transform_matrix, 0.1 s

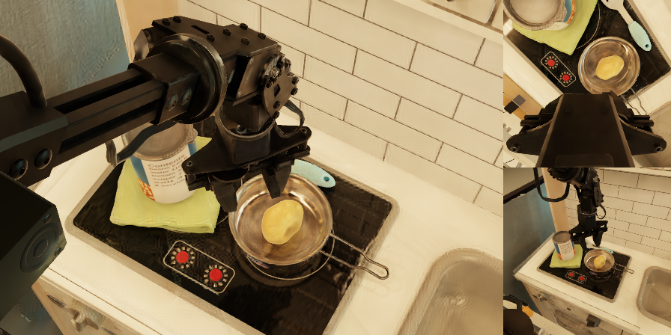R 276 -3 128, 1 1 -100, 79 -62 0, 29. Camera 21 -169 651, 44 28 -85, 54 -84 0
matrix: 0.619 0.785 0.010 0.276 0.785 -0.619 0.010 -0.003 0.013 0.002 -1.000 0.128; gripper: 0.029

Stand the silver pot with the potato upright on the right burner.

matrix: 0.617 0.787 0.008 0.275 0.787 -0.617 0.002 -0.006 0.007 0.005 -1.000 0.141; gripper: 0.030
